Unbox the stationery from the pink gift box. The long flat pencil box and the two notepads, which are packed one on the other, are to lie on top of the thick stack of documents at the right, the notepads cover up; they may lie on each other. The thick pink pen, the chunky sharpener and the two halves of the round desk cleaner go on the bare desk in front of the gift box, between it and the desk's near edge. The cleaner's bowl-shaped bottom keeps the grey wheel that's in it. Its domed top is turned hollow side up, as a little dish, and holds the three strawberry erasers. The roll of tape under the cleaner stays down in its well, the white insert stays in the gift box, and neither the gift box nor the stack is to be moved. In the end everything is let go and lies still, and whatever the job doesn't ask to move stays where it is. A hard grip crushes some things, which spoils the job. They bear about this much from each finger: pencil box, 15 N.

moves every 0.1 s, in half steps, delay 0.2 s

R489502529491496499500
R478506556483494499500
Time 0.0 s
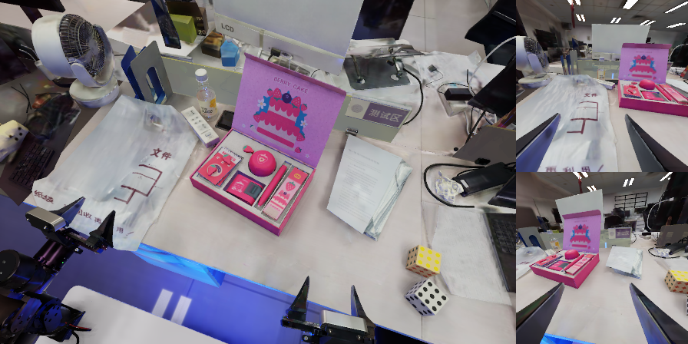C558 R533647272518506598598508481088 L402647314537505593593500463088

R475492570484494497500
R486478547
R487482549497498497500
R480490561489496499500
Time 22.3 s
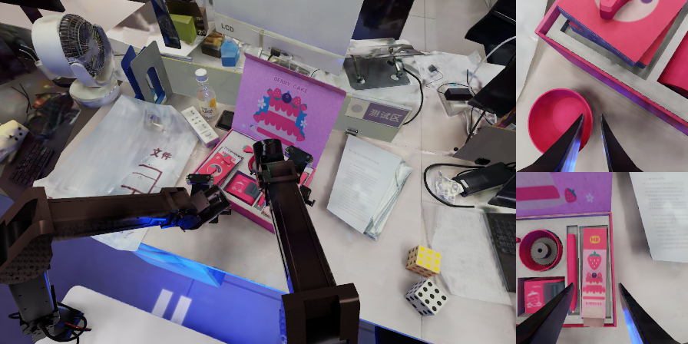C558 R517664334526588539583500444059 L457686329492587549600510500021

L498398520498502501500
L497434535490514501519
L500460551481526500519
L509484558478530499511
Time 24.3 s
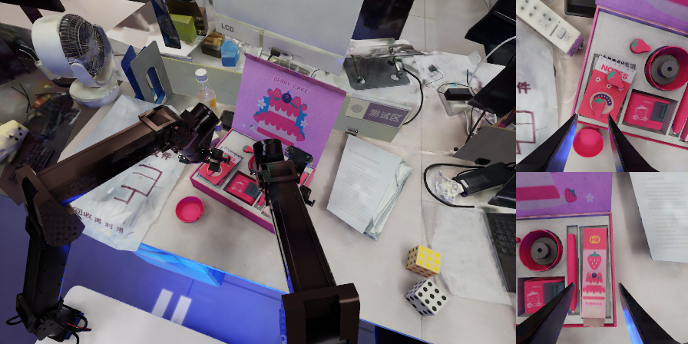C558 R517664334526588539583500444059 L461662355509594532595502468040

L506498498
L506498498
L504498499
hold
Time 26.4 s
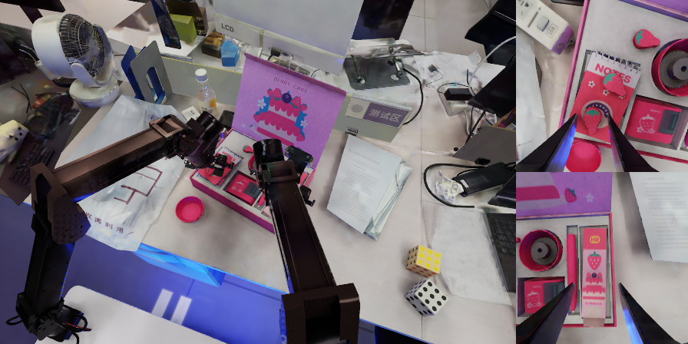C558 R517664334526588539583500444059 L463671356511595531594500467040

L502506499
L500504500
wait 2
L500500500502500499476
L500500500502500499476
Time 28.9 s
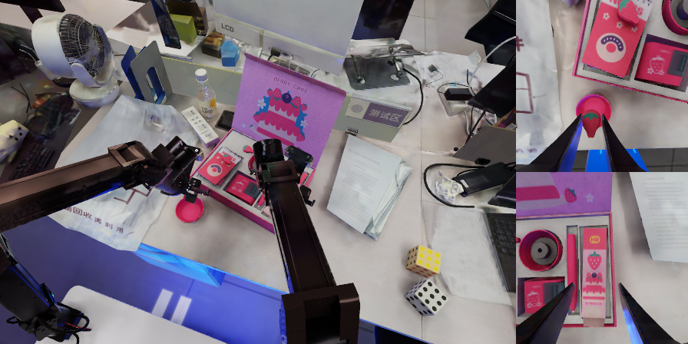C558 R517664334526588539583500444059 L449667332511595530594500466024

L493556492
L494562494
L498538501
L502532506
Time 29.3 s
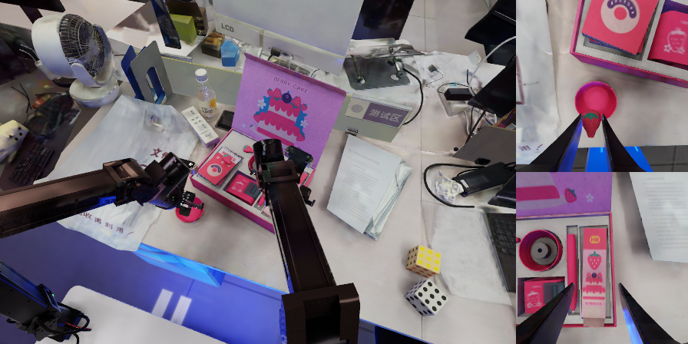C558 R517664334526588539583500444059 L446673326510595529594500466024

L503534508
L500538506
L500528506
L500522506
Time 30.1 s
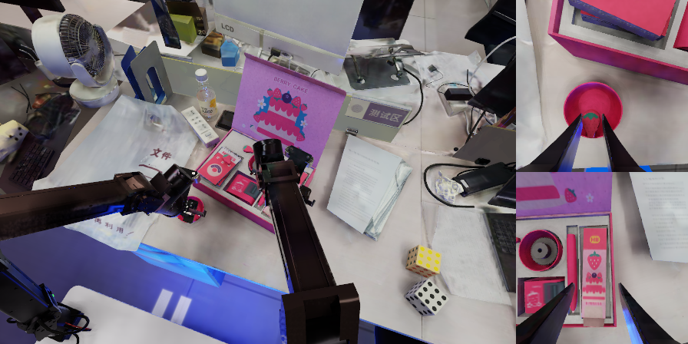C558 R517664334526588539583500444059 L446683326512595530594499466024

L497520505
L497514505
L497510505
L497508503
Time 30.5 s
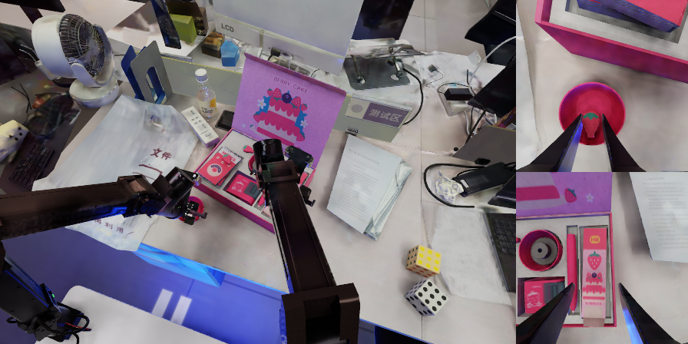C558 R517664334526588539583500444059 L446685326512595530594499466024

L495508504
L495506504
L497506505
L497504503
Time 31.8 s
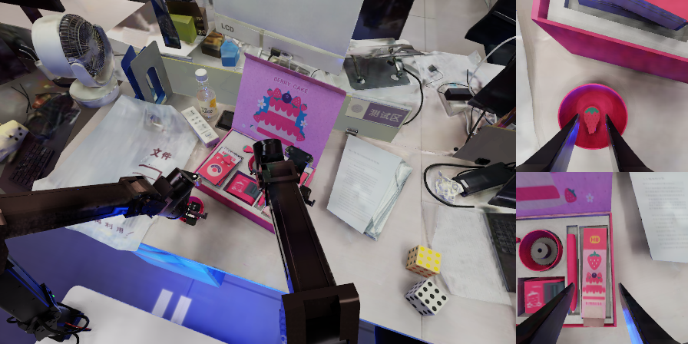C558 R517664334526588539583500444059 L446686327511595531594500467033

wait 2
L500458500
L499414498
L504388507
L509392514500502500500
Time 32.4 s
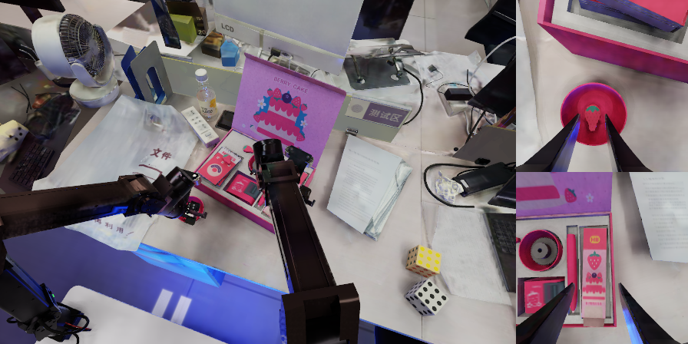C558 R517664334526588539583500444059 L446683327511595531594500467032

L513430521501518502521
L522458528502532499521
L534484539504540499512
L544492549505542496500
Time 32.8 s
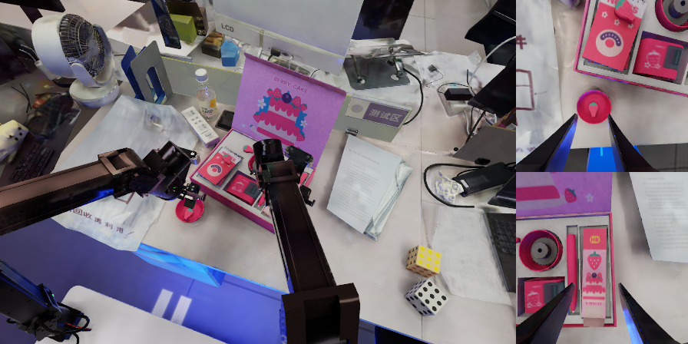C558 R517664334526588539583500444059 L449665332514593533592499462046

L550494555507544496500
L554492556506544494500
L554490556506544494500
L552492556506544494500
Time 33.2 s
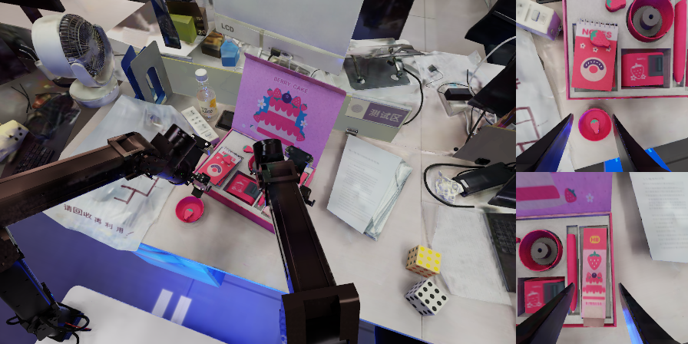C558 R517664334526588539583500444059 L457664341523592531581500441052

L546494550504542494500
L540494539504536494500
L532494527503530497500
L521494514501520497500
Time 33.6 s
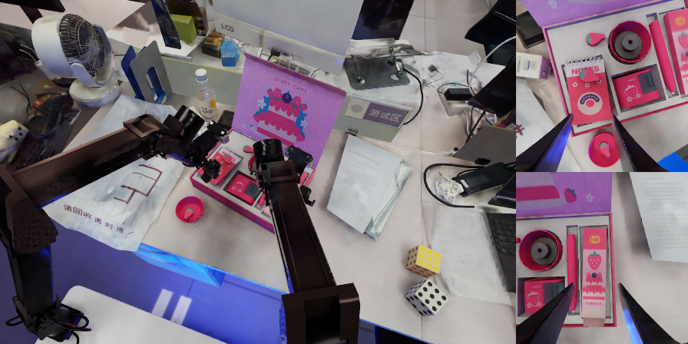C558 R517664334526588539583500444059 L465663353533590528565500424052

L520496508499518498500
L518496511501516496500
L519496513501516496500
L516496510499514496500
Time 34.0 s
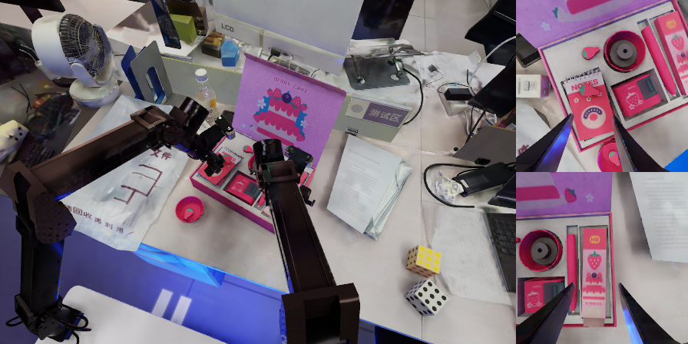C558 R517664334526588539583500444059 L469663357537589526555501417052

L515494508499512498500
L515496506499512498500
L515496506501512496500
L514496504499512496500
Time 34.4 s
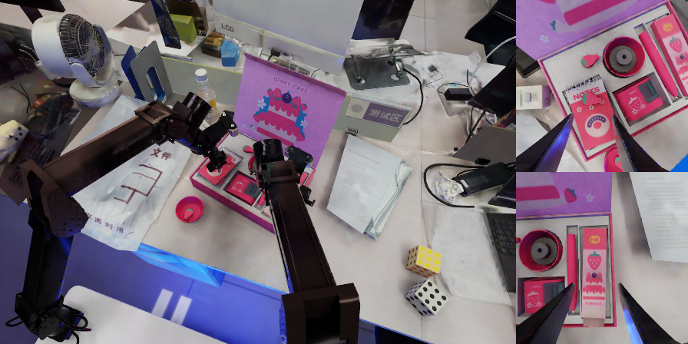C558 R517664334526588539583500444059 L471663361539589524550501414052

L511494503499508496500
L508496497499506496500
L504496494
L504496494
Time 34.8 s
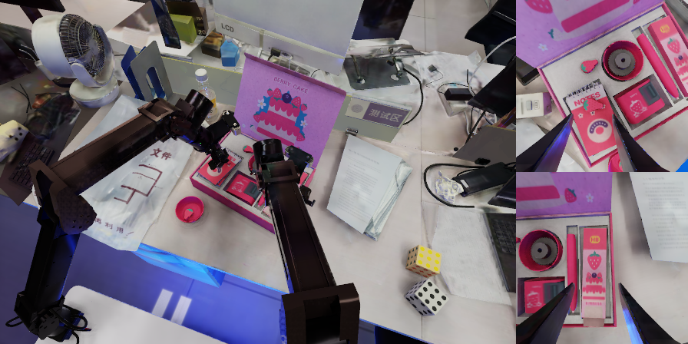C558 R517664334526588539583500444059 L472663362541588523547501412052

L505492496
L508490497
L506490498
L504492499
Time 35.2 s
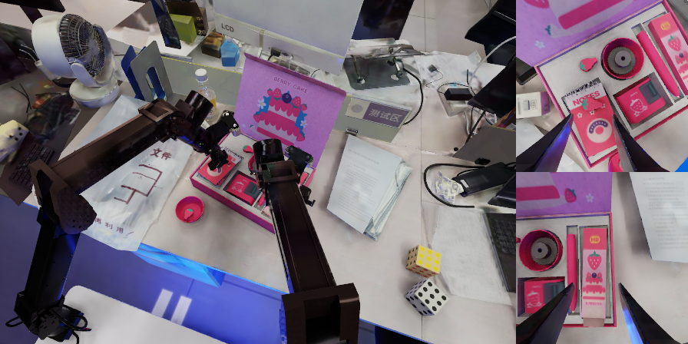C558 R517664334526588539583500444059 L472663362541589521546500411052

L502494499
L502496499
hold
hold
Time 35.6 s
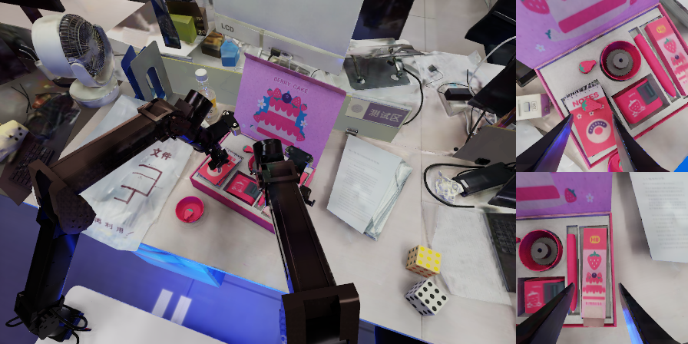C558 R517664334526588539583500444059 L473663362542588522545500411052

hold
L504514505
L508524510
L508532512
L505536509
L504524507
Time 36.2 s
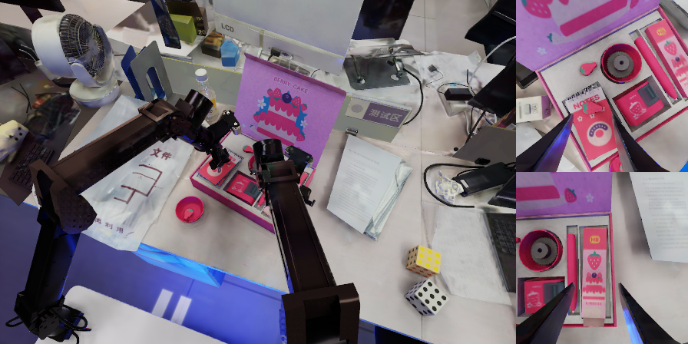C558 R517664334526588539583500444059 L474663363543587522545500411052

L501522504
L501524502
L501526502
L501526504
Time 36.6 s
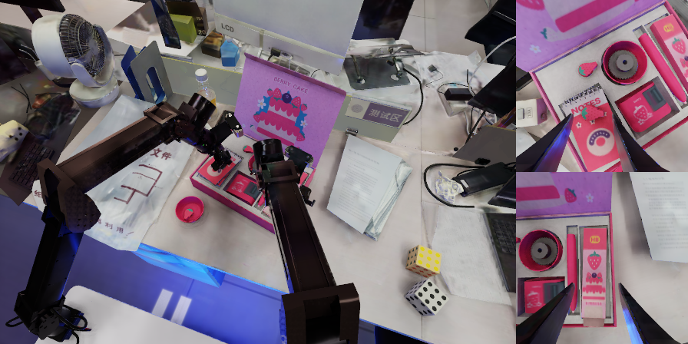C558 R517664334526588539583500444059 L474667364543587522545500411052

L499528503
L498524501
L498518501
L499512503
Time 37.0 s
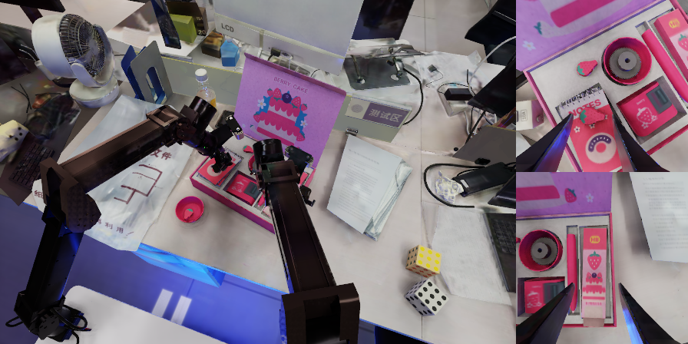C558 R517664334526588539583500444059 L475669364543587522545500411052

L498512501
L498512501
L498512501
L498510501
L500506500
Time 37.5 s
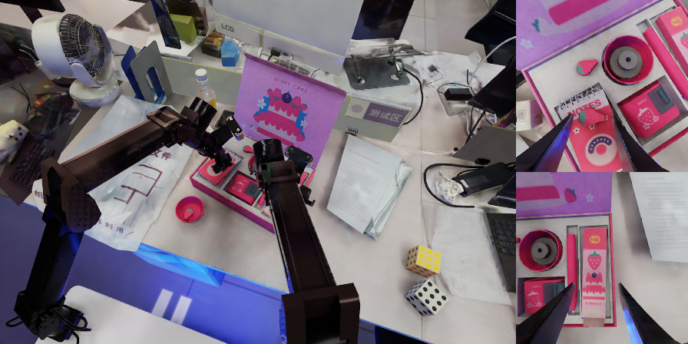C558 R517664334526588539583500444059 L475670364543587522545500411052

hold
hold
hold
L500500500500500500477
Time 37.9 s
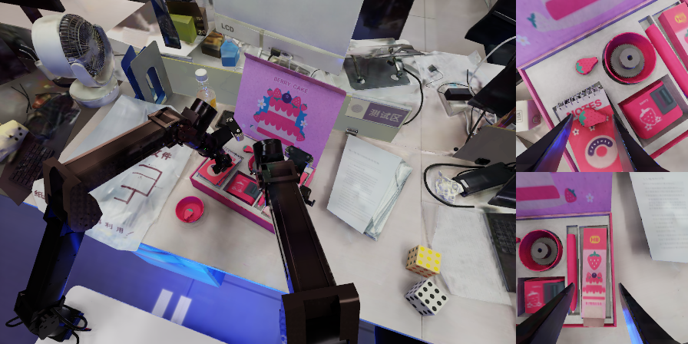C558 R517664334526588539583500444059 L474671364543588522545500411052

L500500500500500500477
L500500500500500500486
L500500500501500502492
L500500500501500502492
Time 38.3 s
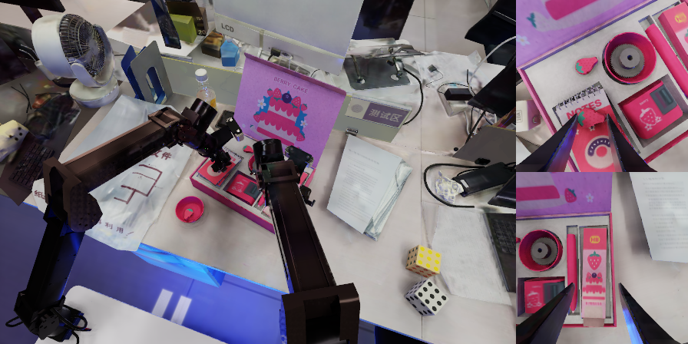C558 R517664334526588539583500444059 L474671364543588522545500411037

L500500500500500500492
hold
hold
hold
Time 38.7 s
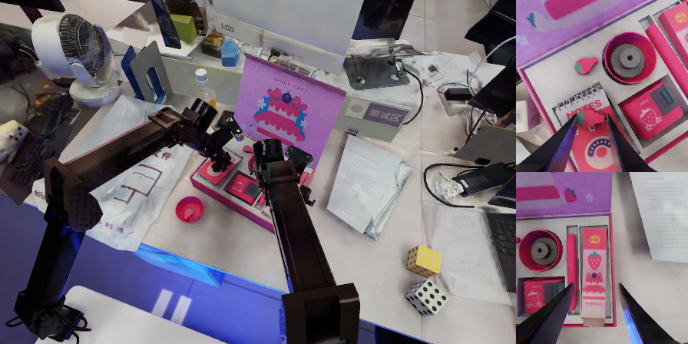C558 R517664334526588539583500444059 L475671364543588522545500411037

hold
L484470478
L468440456
L459448440
L459472440
L459500440
L475500464
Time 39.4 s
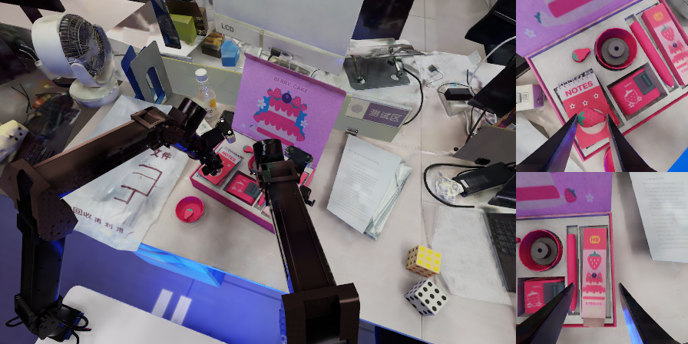C558 R517664334526588539583500444059 L468665355542588521545499411037

L476492466
L468494456
L460496442502500499490
L478494465
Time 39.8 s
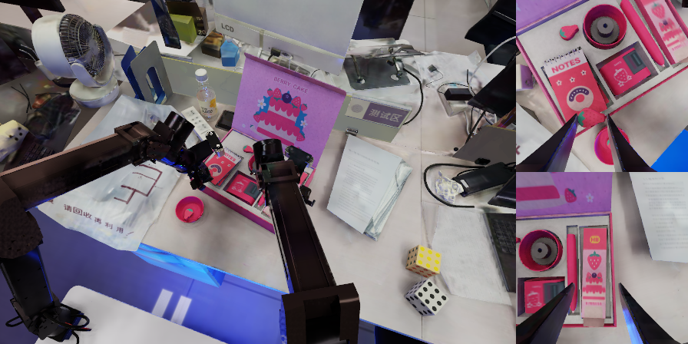C558 R517664334526588539583500444059 L462666345542588520544499410037

L478504465
L468516456
L461518446
L477536468
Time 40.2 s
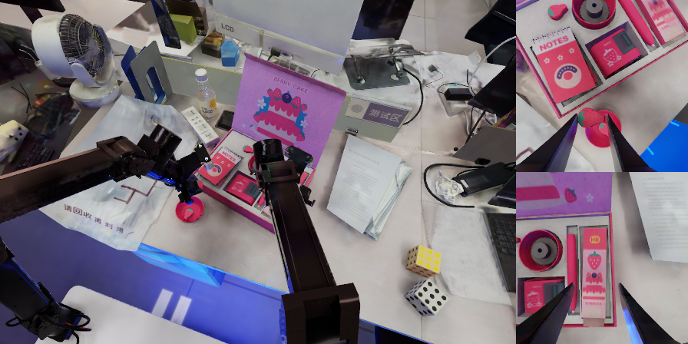C558 R517664334526588539583500444059 L455667336542588520544500410037

L492550490
L500552500
L503530503
L503526503
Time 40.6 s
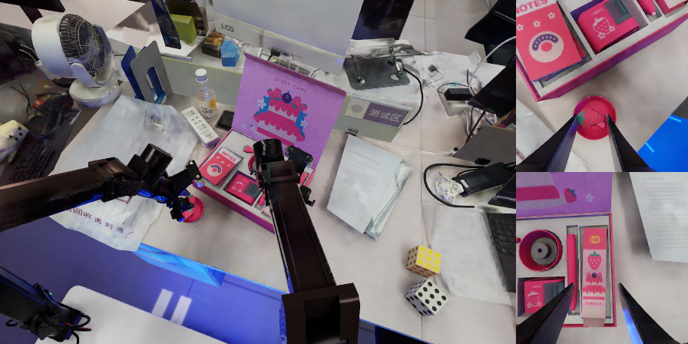C558 R517664334526588539583500444059 L451675330542588520544500410037

L503526503
L501530502
L501520504
L501516504
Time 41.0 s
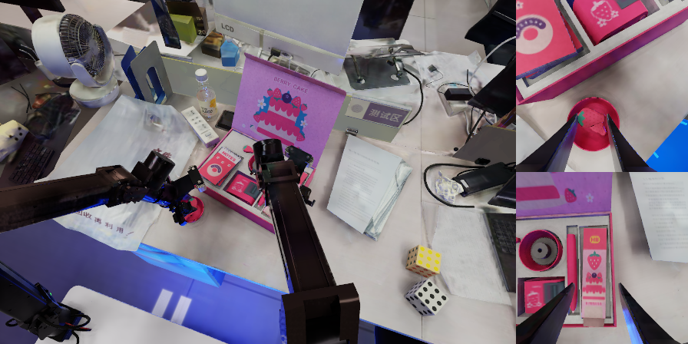C558 R517664334526588539583500444059 L451680330543588521544500410037

L501516502
L501518502
L501518502
L501518502
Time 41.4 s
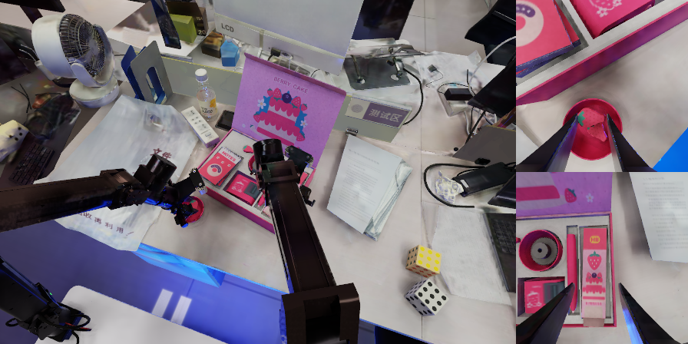C558 R517664334526588539583500444059 L451683330543588521544500410037

L501514502
L501508502
hold
hold
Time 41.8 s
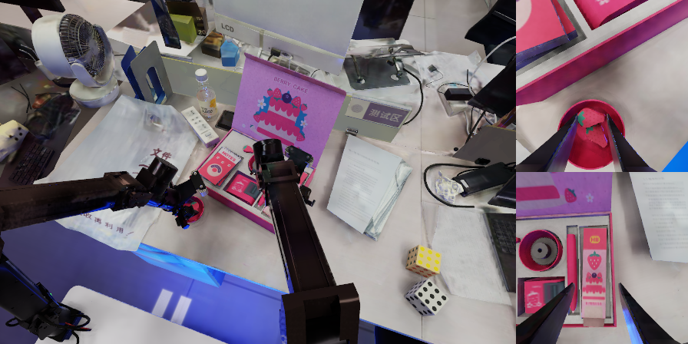C558 R517664334526588539583500444059 L451686330543588521544500410037

hold
L500502500498498501514
L500502500498498501508
hold
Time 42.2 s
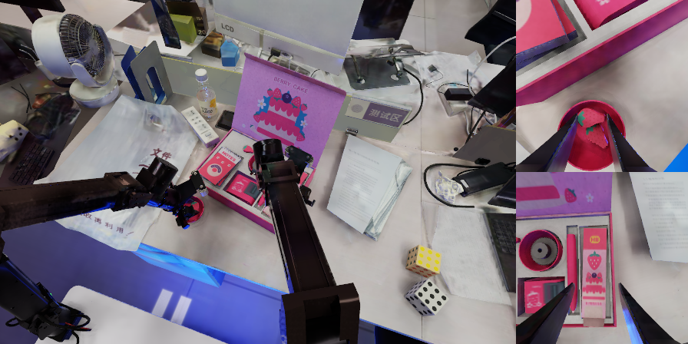C558 R517664334526588539583500444059 L451686330543588521544500410038

hold
hold
hold
hold
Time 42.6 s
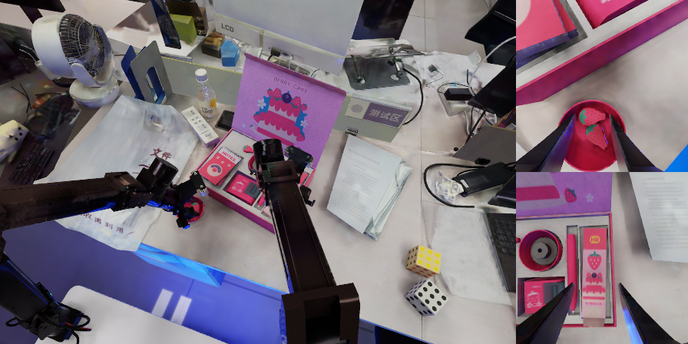C558 R517664334526588539583500444059 L451686330543588521545500411045

L499458498
L497414499
L507388508
L513394515500498500500
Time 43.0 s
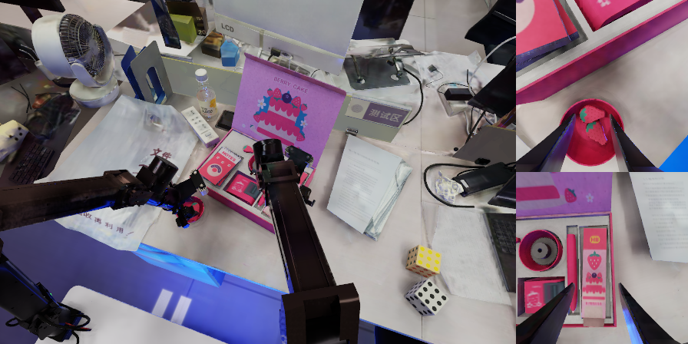C558 R517664334526588539583500444059 L451682330542588521545500411045

L525436530501488497504
L535468543504478494500
L535492543504478494500
L542494549506478492500
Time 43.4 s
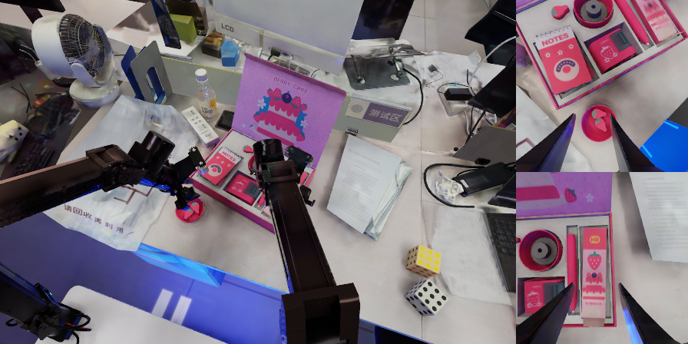C558 R517664334526588539583500444059 L455665335543587525548501413047

L547494560509476489500
L550496561509476489500
L550496561509476489500
L551494563509476489500
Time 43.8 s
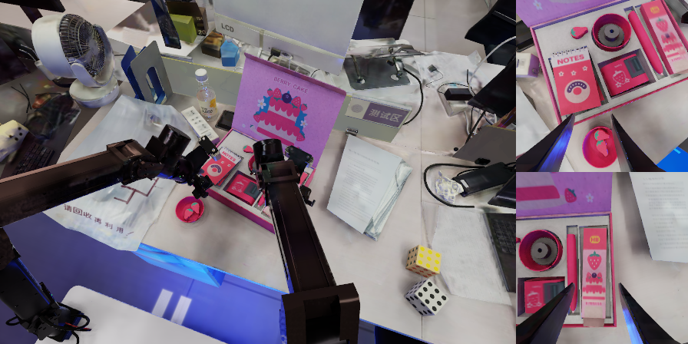C558 R517664334526588539583500444059 L463665344542584534560502420048

L549494564509476491500
L549494564509476491500
L548494562509476491500
L544494557508476491500
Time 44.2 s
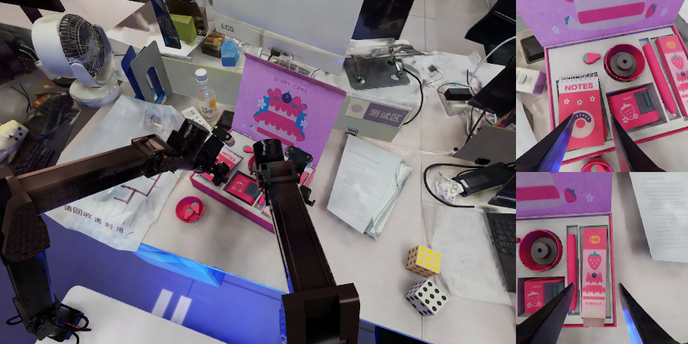C558 R517664334526588539583500444059 L473666355541580543571502429048

L528494539506484492500
L521494531504486494500
L521492533504488494500
L521494531505488496500
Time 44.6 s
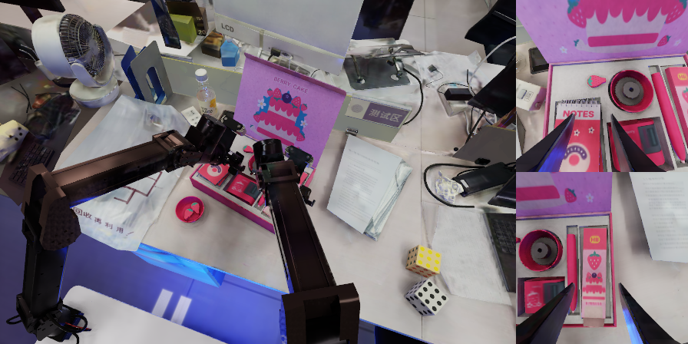C558 R517664334526588539583500444059 L480666364539577551579501438048

L516498522503490497500
L513498519503492497500
L510496518503492497500
L509494516504494499500
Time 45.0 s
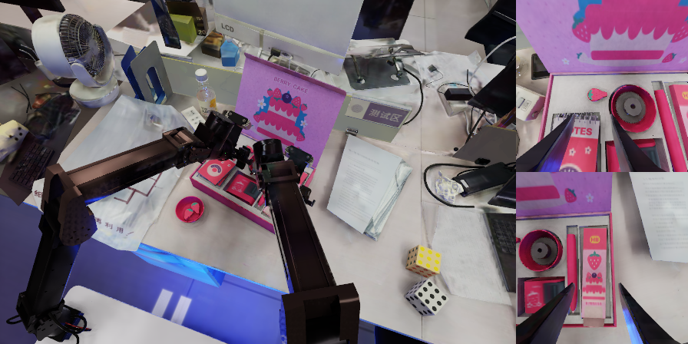C558 R517664334526588539583500444059 L484666369538575555582500443048

L509494514504494499500
L509496514504494499500
L507496515504494499500
L503496509
